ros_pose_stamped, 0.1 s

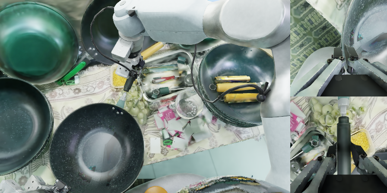R 539 -52 108, -11 9 -99, 67 74 0, 27. L 236 265 82, 15 -17 -97, 58 -78 23, 7. Camera 140 34 939, 35 -12 -93, -33 -94 0
right_pose: {position: {x: 0.5386, y: -0.0521, z: 0.1083}, orientation: {x: -0.359, y: -0.931, z: -0.023, w: 0.068}}
right_gripper: {position: 0.0271}
left_pose: {position: {x: 0.2364, y: 0.2655, z: 0.0819}, orientation: {x: 0.943, y: 0.314, z: 0.043, w: 0.105}}
left_gripper: {position: 0.0069}

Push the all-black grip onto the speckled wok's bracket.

right_pose: {position: {x: 0.5300, y: -0.0456, z: 0.1026}, orientation: {x: -0.359, y: -0.930, z: -0.022, w: 0.067}}
right_gripper: {position: 0.0000}
left_pose: {position: {x: 0.2366, y: 0.2654, z: 0.0819}, orientation: {x: 0.943, y: 0.314, z: 0.043, w: 0.105}}
left_gripper: {position: 0.0000}
